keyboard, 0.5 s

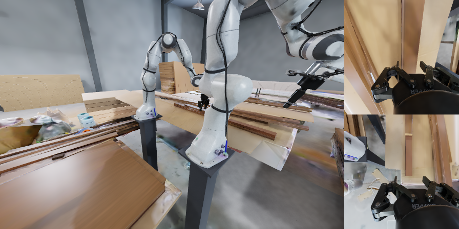R 631 171 584, -21 94 27, 77 -1 63, 87. L 308 346 1031, 0 100 0, -79 0 -62, 72. Camera 737, 0 36 93, 100 -1 0

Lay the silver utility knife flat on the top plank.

L> a6 r38 w10 x1
